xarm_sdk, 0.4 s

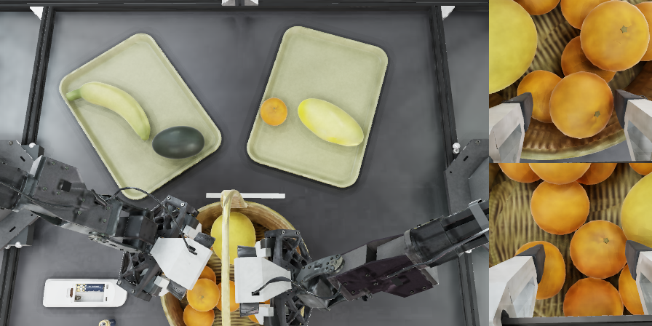R -156 -16 72, -2 56 -83, 100 3 0, 62. L -122 93 83, -19 -36 -91, -88 47 1, 63. Camera -167 -19 839, 27 2 -96, 0 -100 -2
right.set_servo_cartesian([-155.5, -16.2, 72.5, -179.8, -34.1, 91.9])
right.set_gripper_position(831)
left.set_servo_cartesian([-122.4, 93.3, 82.6, 179.7, -23.8, -117.7])
left.set_gripper_position(846)

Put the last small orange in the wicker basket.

right.set_servo_cartesian([-81.2, -57.7, 119.6, -179.6, -31.5, 86.7])
right.set_gripper_position(850)
left.set_servo_cartesian([-131.0, 150.5, 139.8, 180.3, -26.3, -117.7])
left.set_gripper_position(850)
